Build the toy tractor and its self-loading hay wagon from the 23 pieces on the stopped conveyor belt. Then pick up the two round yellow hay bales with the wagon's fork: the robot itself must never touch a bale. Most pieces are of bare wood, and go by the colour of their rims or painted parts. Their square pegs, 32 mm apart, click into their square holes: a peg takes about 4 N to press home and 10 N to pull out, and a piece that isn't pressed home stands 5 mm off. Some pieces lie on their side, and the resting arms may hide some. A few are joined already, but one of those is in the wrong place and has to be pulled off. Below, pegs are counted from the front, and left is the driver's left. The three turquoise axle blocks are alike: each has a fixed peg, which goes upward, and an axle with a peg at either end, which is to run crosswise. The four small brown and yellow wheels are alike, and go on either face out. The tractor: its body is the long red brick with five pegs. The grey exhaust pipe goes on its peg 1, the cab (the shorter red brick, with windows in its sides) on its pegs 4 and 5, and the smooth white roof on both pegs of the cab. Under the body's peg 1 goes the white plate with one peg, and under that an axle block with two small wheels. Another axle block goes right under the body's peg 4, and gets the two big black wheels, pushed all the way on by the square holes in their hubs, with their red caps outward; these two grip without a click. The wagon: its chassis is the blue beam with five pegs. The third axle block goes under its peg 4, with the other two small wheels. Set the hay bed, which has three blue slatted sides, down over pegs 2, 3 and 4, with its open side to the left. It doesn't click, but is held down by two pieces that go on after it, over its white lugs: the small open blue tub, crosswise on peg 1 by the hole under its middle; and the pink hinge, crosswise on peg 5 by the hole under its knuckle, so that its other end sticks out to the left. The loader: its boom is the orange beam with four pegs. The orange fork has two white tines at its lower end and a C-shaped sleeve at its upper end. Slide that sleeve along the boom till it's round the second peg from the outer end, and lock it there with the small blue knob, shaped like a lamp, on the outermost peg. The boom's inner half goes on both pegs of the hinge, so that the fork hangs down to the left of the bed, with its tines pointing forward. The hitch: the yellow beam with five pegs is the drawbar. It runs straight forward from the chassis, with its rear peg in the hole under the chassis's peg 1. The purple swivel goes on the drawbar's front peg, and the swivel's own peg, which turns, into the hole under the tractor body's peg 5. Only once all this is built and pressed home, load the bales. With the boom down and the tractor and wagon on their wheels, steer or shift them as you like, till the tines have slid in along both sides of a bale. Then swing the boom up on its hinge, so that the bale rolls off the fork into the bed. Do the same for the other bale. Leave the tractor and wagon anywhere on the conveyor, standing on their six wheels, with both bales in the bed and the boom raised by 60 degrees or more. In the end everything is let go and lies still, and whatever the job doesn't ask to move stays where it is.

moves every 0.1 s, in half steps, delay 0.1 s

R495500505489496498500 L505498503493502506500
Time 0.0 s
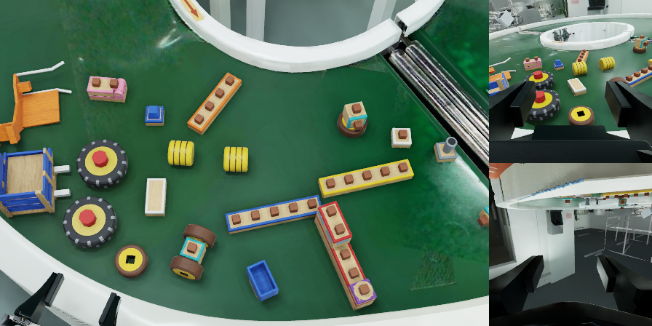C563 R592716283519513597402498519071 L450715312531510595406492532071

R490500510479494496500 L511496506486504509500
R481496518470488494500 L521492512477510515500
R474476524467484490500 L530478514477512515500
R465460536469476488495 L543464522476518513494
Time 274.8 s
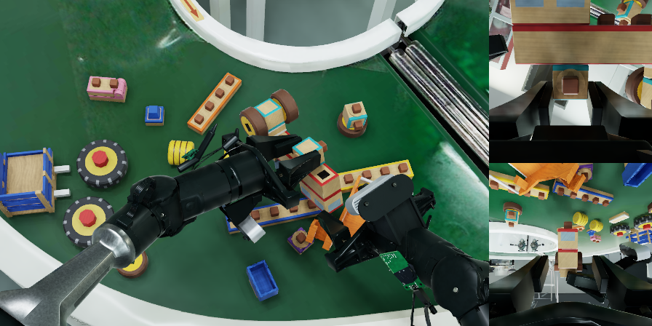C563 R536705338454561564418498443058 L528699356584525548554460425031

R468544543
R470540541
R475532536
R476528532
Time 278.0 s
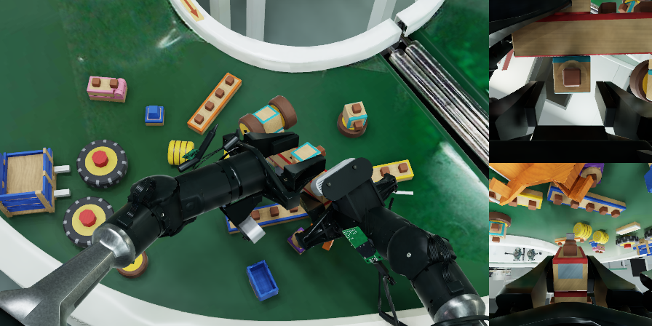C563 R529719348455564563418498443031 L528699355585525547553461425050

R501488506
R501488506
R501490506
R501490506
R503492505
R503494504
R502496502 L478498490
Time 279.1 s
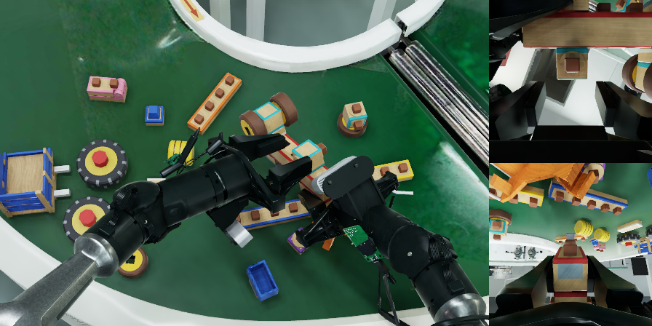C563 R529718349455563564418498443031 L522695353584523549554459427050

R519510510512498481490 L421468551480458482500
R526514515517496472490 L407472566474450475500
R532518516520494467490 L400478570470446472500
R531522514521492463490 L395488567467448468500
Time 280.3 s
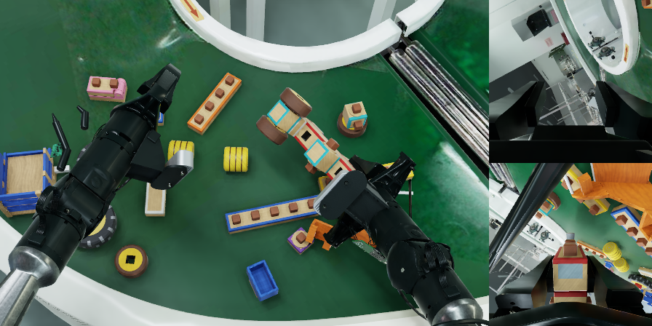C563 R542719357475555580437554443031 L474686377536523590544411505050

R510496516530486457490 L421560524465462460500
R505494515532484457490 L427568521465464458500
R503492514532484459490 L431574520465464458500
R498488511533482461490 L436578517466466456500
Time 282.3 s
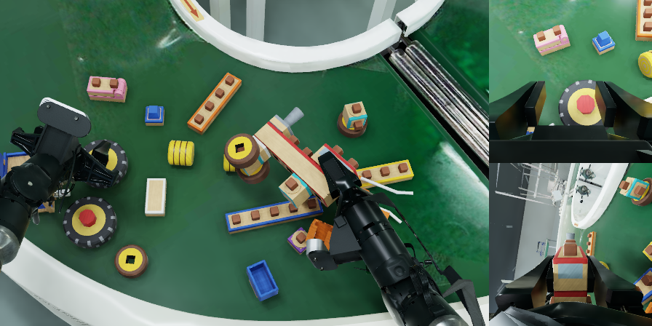C563 R533710357459516590531595498031 L441726373518567572407487536050

R463488477522480489490 L512534479484494481500
R470490482515484495490 L511532483485500489500
R476492484510488500490 L507530484489504494500
R483494489509492502490 L505528487490506500500
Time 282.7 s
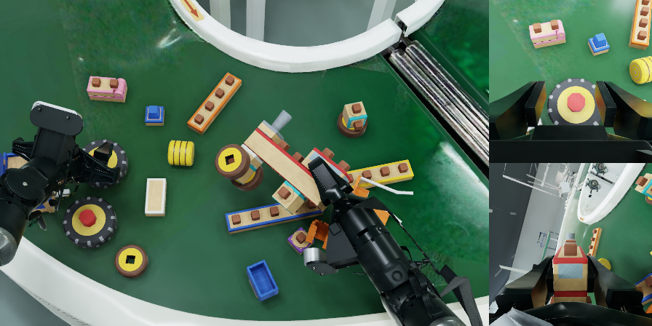C563 R530709355454512588538592507031 L442727372521567571405499530050

R486494491507494505490 L505528487490506502500
R486494491507494505490 L507530486490508502500
R486494491507494503490 L507530486491508504500
R488496492505494503490 L506526489493508504500
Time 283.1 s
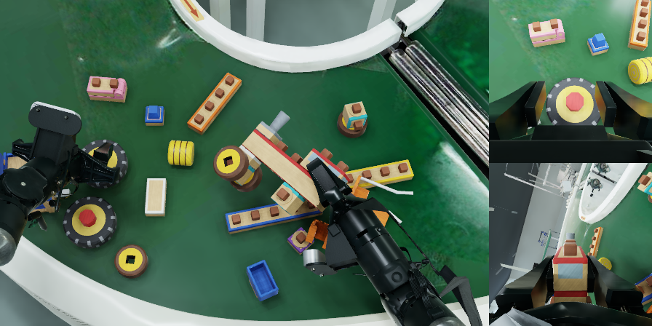C563 R529709354453511587537592508031 L442727372522568570404501530050

R491496494 L502520491495504503500
R495498497 L501512496
L500506498
hold
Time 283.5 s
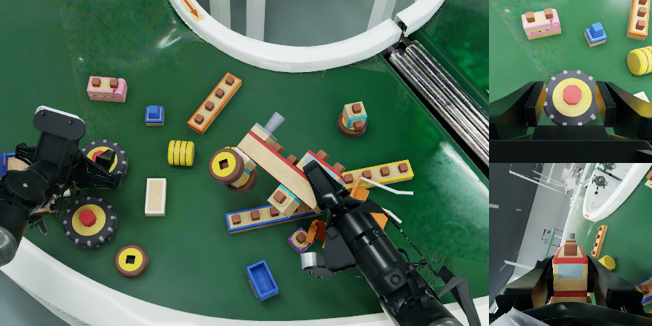C563 R527708354451509587536592511031 L443730371523570568405500532050

hold
hold
L508522500498502498500
L514542499496504499500
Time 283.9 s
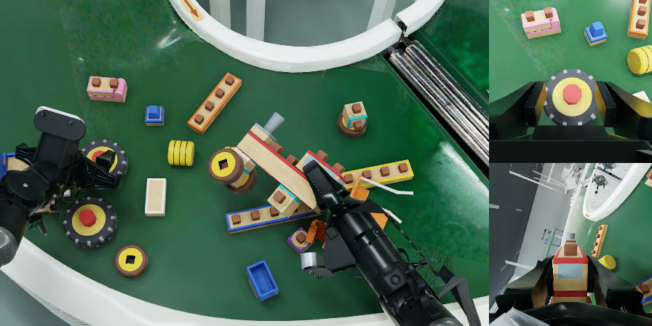C563 R527709354451509586536593511031 L443731370523570567405500532050

L517546503
L515538505500502498500
L501516514504498499500
L490502519506494501500
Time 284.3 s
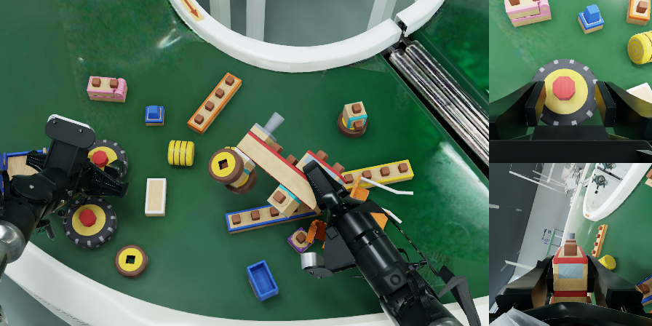C563 R527709354451509586536593511031 L445738370525572565406501535050

L491496514506494501500
L494492509
L499494504
L500496502
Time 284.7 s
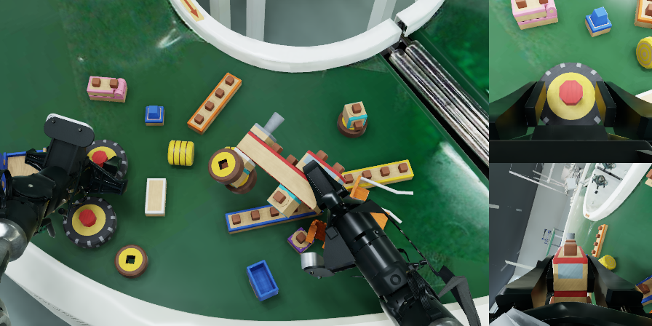C563 R527709354450509586536593511031 L444738372523571567405499533050

L502496500500500498460
L502496500500500498460
L502496500500500498464
L502496500500500498477
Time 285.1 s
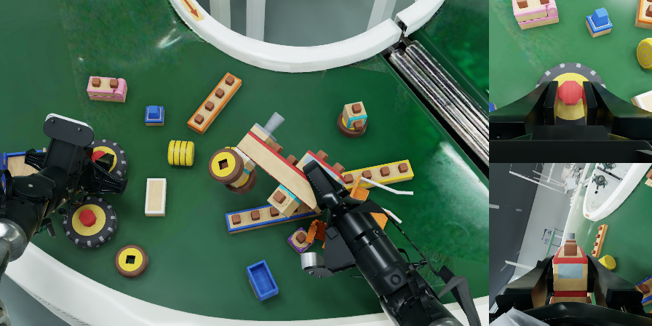C563 R527709354451509586536593511031 L443738372522571567405500532024

L502496500500502498477
L502496500500502500477
L506484501502504500490
L513472501
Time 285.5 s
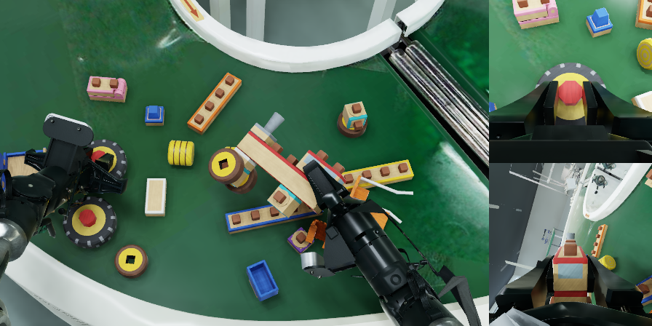C563 R527709354451509586536593511031 L443738372522571567405500532024

L509462502
L505450505
L502448508
L500448508506498501490
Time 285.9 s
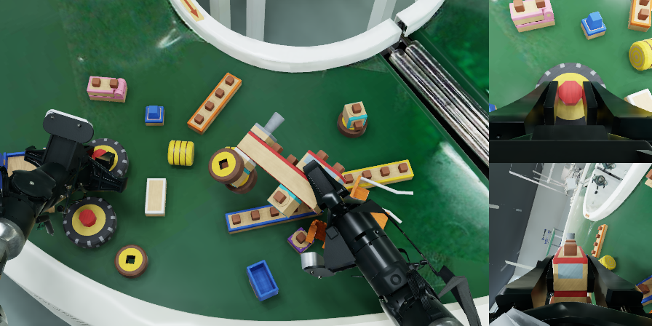C563 R527709354451509586536593511031 L445735371524572565406501534024

L495462507506496501490
L491472504504496501490
L493480506504496499490
L494480509506496499490
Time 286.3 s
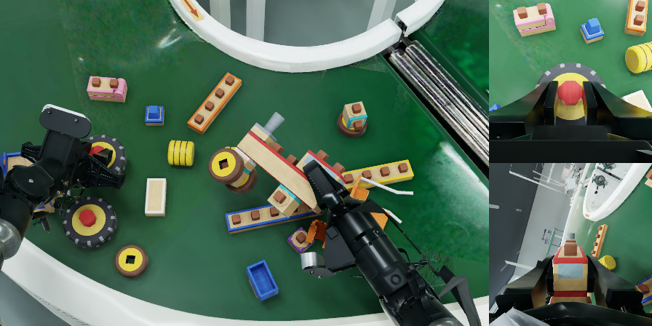C563 R527709354451509586536593511031 L444732371524572565406501534024

L494480511508496500490
L494478511508496500490
L494478511508496500490
L494480511508496500490
L494482511506496501490
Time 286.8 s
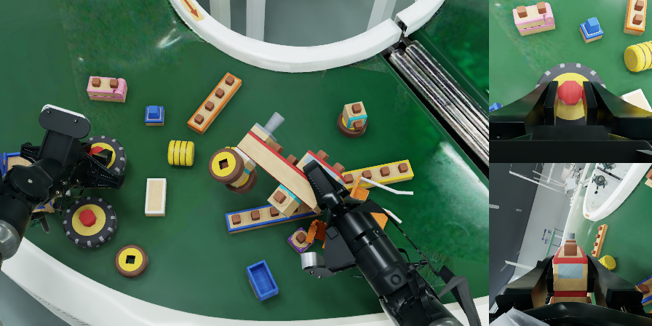C563 R527709354451509586536593511031 L444731371524572565406502534024

L494486511506496501490
L496490509
L497496505
hold
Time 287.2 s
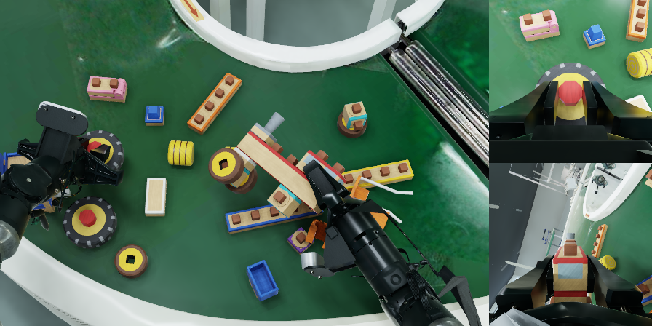C563 R527709354451509586536593511031 L444730372523571567405501532024

hold
hold
L522476498504508497490
L544452495505514493490
R498500500 L573426487508522488490
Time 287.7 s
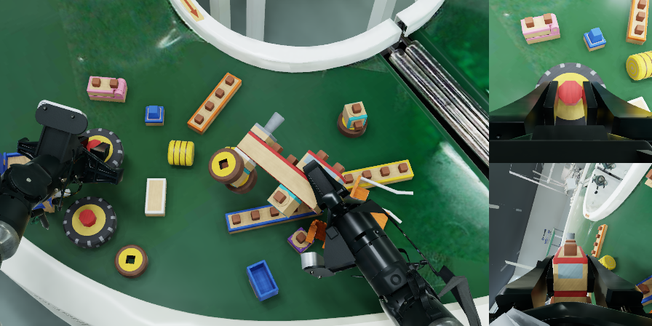C563 R527709354451509586536593511031 L444727372524569568406500533024

L591414477507528484490
L607410464504534481490
R498500500498500500490 L615406456504536479490
L624410446502540479490
